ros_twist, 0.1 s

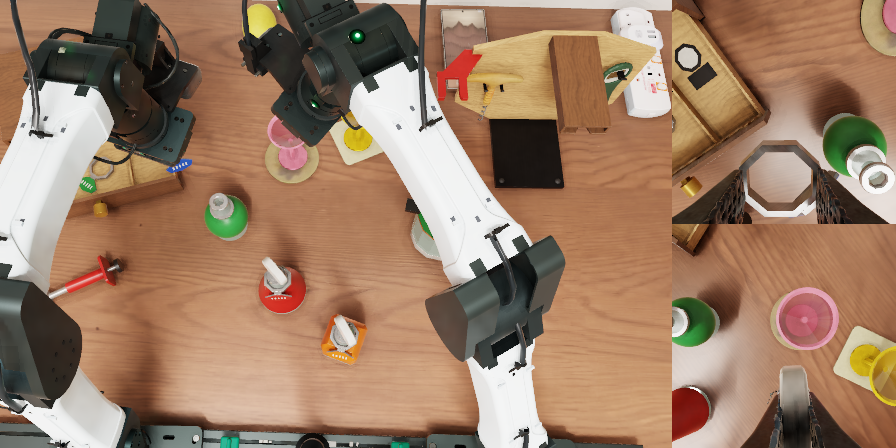R 414 27 219, 22 32 -92, 81 -59 -1, 11. L 391 206 168, 19 -3 -98, -30 -96 -3, 36. Camera 47 -26 869, 32 1 -95, 3 -100 0

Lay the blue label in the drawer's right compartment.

right_twist: {linear: {x: 0.000, y: 0.000, z: 0.000}, angular: {x: 0.00, y: 0.00, z: 0.00}}
right_gripper: {position: 0.000}
left_twist: {linear: {x: 0.069, y: 0.097, z: -0.070}, angular: {x: -0.03, y: -0.01, z: -0.50}}
left_gripper: {position: 0.000}
